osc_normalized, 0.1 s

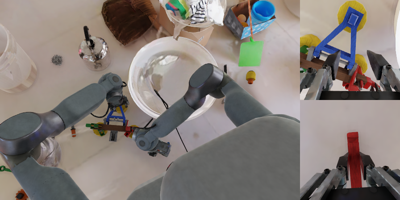R 183 -14 14, -15 -13 -98, -66 75 0, 19. L 441 72 151, -3 0 -100, -9 -100 0, 49. Camera 110 68 1198, 28 -14 -95, -44 -90 0

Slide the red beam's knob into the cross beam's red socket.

[-0.007, -0.006, 0.081, 0.000, 0.000, 0.000, 1.00, 0.000, 0.000, 0.000, 0.000, 0.000, 0.000, 0.02]
